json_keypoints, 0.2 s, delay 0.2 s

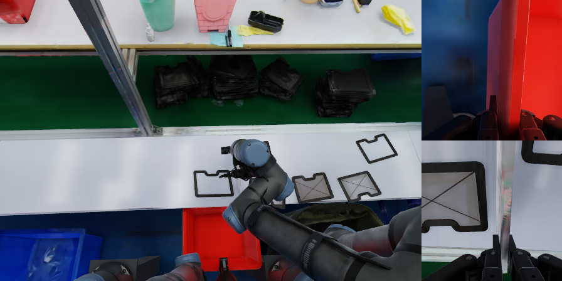R 472 -135 69, 38 3 -92, -8 100 0, 8. L 50 -81 -84, 42 3 -91, 90 6 42, 15. Camera 146 5 941, 38 -5 -92, -2 -100 4
{"right": {"points": [426.3, -138.5, 180.2, 473.5, -149.0, 69.5, 471.2, -120.7, 69.4]}, "left": {"points": [-0.1, -84.1, 24.4, 66.4, -80.1, -77.0, 34.5, -82.0, -91.8]}}

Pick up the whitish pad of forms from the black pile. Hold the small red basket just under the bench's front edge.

{"right": {"points": [426.4, -138.5, 176.0, 473.3, -144.7, 65.2, 471.6, -124.8, 65.2]}, "left": {"points": [0.0, -84.2, 24.4, 59.7, -80.5, -80.1, 41.5, -81.7, -88.6]}}
